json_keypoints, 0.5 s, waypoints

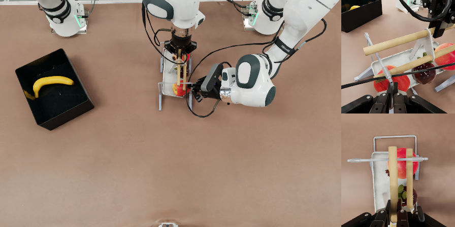R 286 61 171, -1 -4 -100, 2 100 -4, 13. L 407 110 116, -40 -71 -58, -87 49 1, 6. Camera 869 35 1044, -34 -1 -94, 0 100 -1
{"right": {"points": [286.4, 65.9, 290.8, 285.3, 44.0, 171.7, 286.0, 77.3, 170.2]}, "left": {"points": [455.2, 194.7, 185.3, 395.5, 116.0, 116.0, 417.8, 103.5, 115.7]}}

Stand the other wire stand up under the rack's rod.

{"right": {"points": [285.6, 62.8, 292.3, 284.7, 46.8, 173.0, 285.1, 67.0, 172.0]}, "left": {"points": [457.2, 195.7, 191.7, 400.0, 115.6, 122.4, 417.6, 105.7, 122.2]}}
